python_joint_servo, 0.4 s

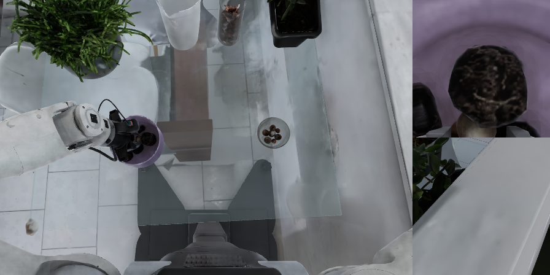R joints -13 -28 61 -45 10 37 80, 563 -500 409, 72 41 -56, 50 -87 1, 79. L joints 146 32 -108 -112 -58 20 -23, 335 236 52, 9 -30 -95, -96 -26 -1, 29. Camera 157 12 855, 22 0 -97, 0 -100 0
right.servo_j([-0.227, -0.493, 1.059, -0.791, 0.173, 0.646, 1.388])
right.gripper.move(0.079)
left.servo_j([2.555, 0.552, -1.886, -1.954, -1.006, 0.350, -0.395])
left.gripper.move(0.029)

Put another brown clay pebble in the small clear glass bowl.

right.gripper.move(0.080)
left.servo_j([2.607, 0.575, -1.908, -1.933, -1.016, 0.333, -0.371])
left.gripper.move(0.030)
